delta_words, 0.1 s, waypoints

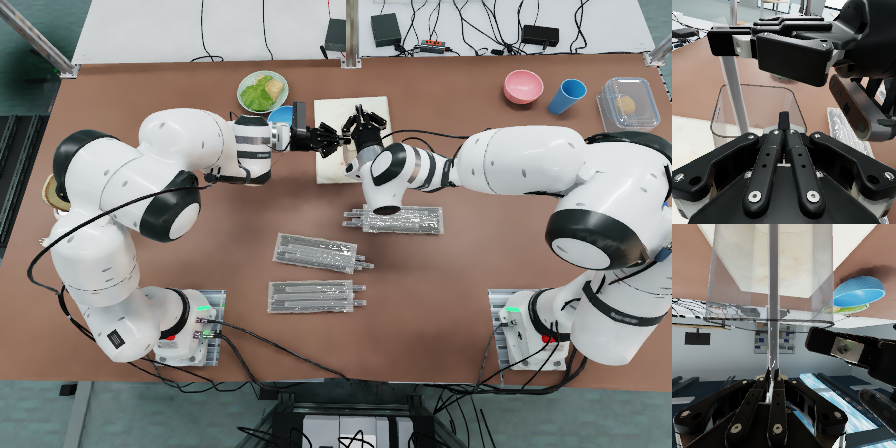R 43 802 620, -17 16 97, -98 3 -18, 9. L 7 860 550, 98 21 5, 9 -18 -98, 0. Camera 1051, -3 95 31, 100 3 0

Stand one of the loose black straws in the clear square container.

R left 7 down 10 away 1 tipaway 1 tipleft 1 close 9 L down 17 away 3 cw 1 tipleft 1 open 1
